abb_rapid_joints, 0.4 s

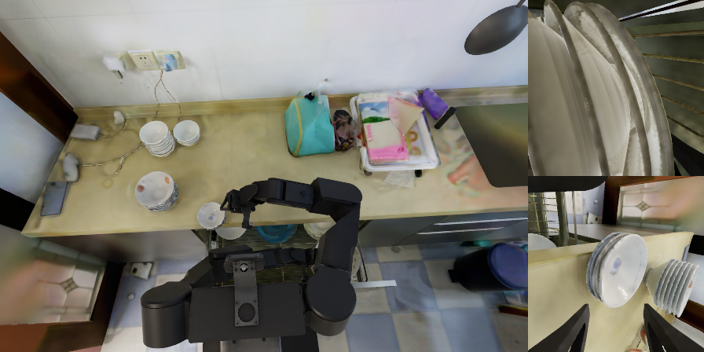R joints -68 21 67 -114 27 62 -19, 339 75 96, -6 74 -67, -6 67 74, 48. L joints 26 11 -92 54 -68 -9 13, 194 -300 -262, -6 -84 -53, 4 53 -85, 78. Camera -11 -49 1021, 46 -2 -89, -7 -100 -1
T_ROB_R: MoveAbsJ [-68.3,21.5,66.5,-113.6,27.5,62.3,-19.2], vmax, fine, tool0;
T_ROB_R: g_MoveTo 48.2;
T_ROB_L: MoveAbsJ [26.3,11.4,-92.4,54.3,-68.3,-8.6,12.5], vmax, fine, tool0;
T_ROB_L: g_MoveTo 77.5;

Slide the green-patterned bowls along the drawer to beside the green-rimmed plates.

T_ROB_R: g_MoveTo 47.8;
T_ROB_L: MoveAbsJ [26.4,11.3,-92.5,54.7,-68.6,-8.7,12.1], vmax, fine, tool0;
T_ROB_L: g_MoveTo 90.8;
